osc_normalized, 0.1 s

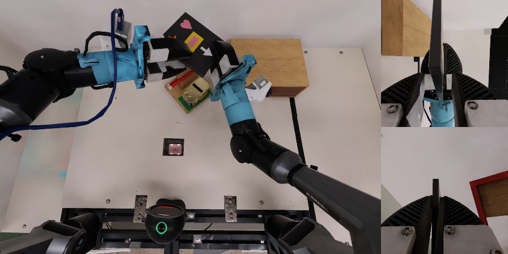R 440 -87 235, 97 25 5, -2 30 -95, 7. L 391 -6 260, 35 -89 -29, 3 -30 95, 32. Camera 142 -26 585, 28 1 -96, 0 -100 -1

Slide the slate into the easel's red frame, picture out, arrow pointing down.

[0.000, 0.000, 0.000, 0.000, 0.000, 0.000, 1.00, 0.000, 0.000, 0.000, 0.000, 0.000, 0.000, 0.30]
